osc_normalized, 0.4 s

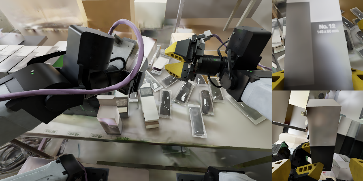R 305 -74 303, 29 95 -7, 28 -16 -95, 73. L 273 45 278, 75 -40 -52, -47 -88 0, 59. Camera -17 -1 550, 62 7 -78, 6 -100 -4

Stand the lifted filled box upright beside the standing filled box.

[0.000, 0.000, 0.000, 0.000, 0.000, 0.000, -0.54, 0.001, 0.000, 0.002, 0.000, 0.000, 0.000, -0.14]
